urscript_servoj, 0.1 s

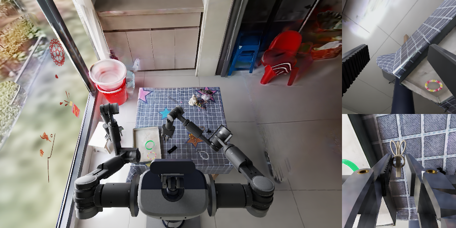R joints -32 105 40 -50 38 94 57, 490 53 61, 2 12 -99, -14 -98 -12, 18. L joints -129 -106 88 -103 22 145 -32, 446 413 159, -9 -1 -100, 66 -75 -5, 74. Camera -157 -2 1401, 55 1 -84, 0 -100 -1
servoj([-0.5508, 1.8408, 0.7024, -0.8643, 0.6717, 1.6440, 0.9904]) # right
rq_move(192) # right
servoj([-2.2473, -1.8449, 1.5293, -1.7901, 0.3779, 2.5267, -0.5596]) # left
rq_move(3) # left

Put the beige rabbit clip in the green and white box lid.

servoj([-0.5913, 1.8417, 0.7835, -0.8820, 0.6604, 1.5257, 1.1926]) # right
rq_move(255) # right
rq_move(5) # left
